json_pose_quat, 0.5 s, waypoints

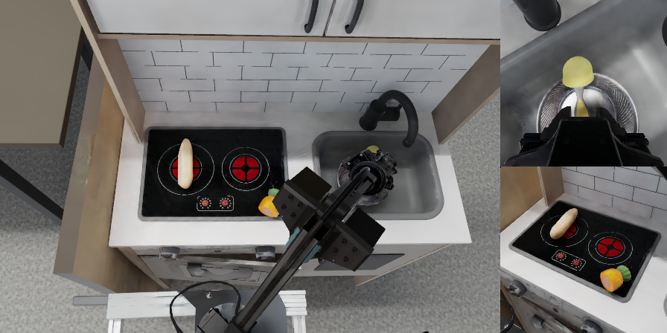R 283 -271 50, 29 -19 -94, -55 -84 0, 30. Camera -2 0 774, 40 -6 -92, -5 -100 4
{"arm": {"position": [0.283, -0.271, 0.050], "rotation": [0.050, 0.943, -0.281, 0.171], "gripper": 0.030}}

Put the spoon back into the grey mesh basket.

{"arm": {"position": [0.262, -0.202, 0.124], "rotation": [-0.002, 0.958, -0.286, 0.012], "gripper": 0.031}}
